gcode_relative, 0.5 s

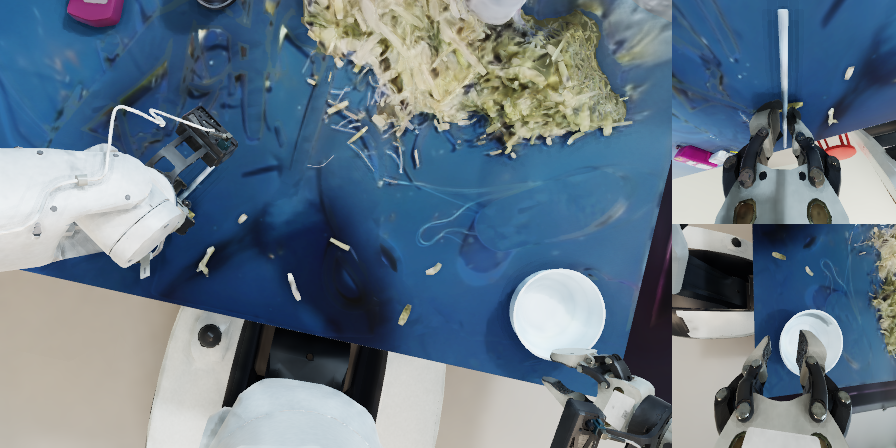R 152 -281 100, 16 65 -75, 98 0 21, 36. L 245 251 32, 0 0 -100, -53 -85 -1, 6. Camera 295 69 855, -3 -5 -100, 23 -97 4

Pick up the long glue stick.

T1 G91 G1 X0.0 Y0.0 Z0.0 A0.0 B0.0 C0.0 S34.9
T2 G91 G1 X-25.0 Y58.9 Z0.4 A0.0 B0.2 C20.5 S0.0
